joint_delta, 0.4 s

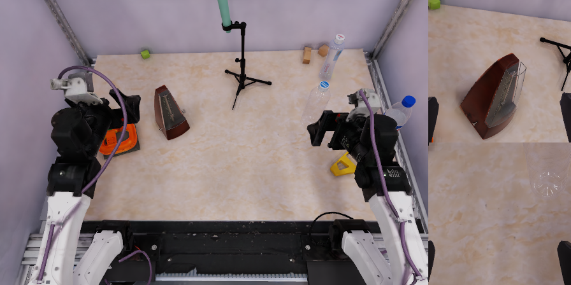R joints 0 41 39 -20 -12 8, 278 -266 228, 90 22 -38, 14 -97 -22, 88. L joints -2 43 49 -12 6 -15, 303 272 333, 98 -14 -11, -10 -96 27, 88. Camera -168 4 952, 48 4 -87, 1 -100 -4

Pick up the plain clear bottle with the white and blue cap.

R428525364745395438500
